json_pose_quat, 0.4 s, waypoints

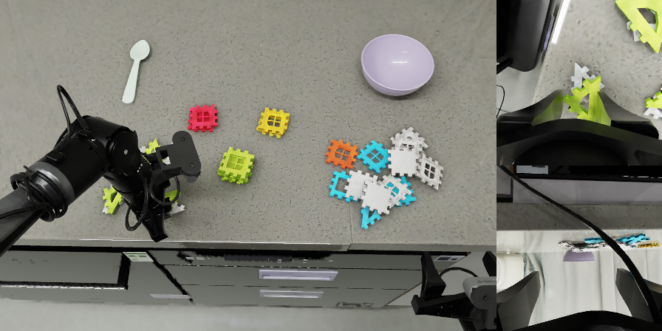R 169 -296 66, 92 10 -38, -9 100 3, 85. L 266 169 43, 0 -15 -99, 92 38 -6, 34. Camera 4 -5 715, 45 4 -89, 2 -100 -3
{"right": {"position": [0.169, -0.296, 0.066], "rotation": [0.556, -0.030, 0.830, 0.038], "gripper": 0.085}, "left": {"position": [0.266, 0.169, 0.043], "rotation": [0.040, 0.554, 0.830, -0.061], "gripper": 0.034}}

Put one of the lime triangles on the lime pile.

{"left": {"position": [0.297, 0.117, 0.061], "rotation": [0.057, 0.373, 0.925, -0.055], "gripper": 0.000}}
